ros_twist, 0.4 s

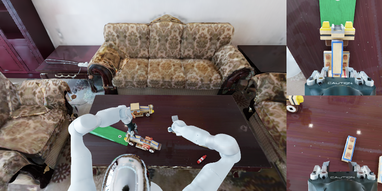R 630 -270 107, 46 -1 -89, 11 -99 7, 49. L 550 50 144, -11 -31 -95, 95 -32 0, 43. Camera -81 -59 1262, 70 4 -71, 3 -100 -3

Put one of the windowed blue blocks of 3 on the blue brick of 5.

right_twist: {linear: {x: 0.035, y: -0.063, z: -0.063}, angular: {x: 0.15, y: -0.14, z: -0.62}}
right_gripper: {position: 0.049}
left_twist: {linear: {x: -0.001, y: 0.002, z: -0.002}, angular: {x: 0.00, y: 0.00, z: 0.01}}
left_gripper: {position: 0.043}
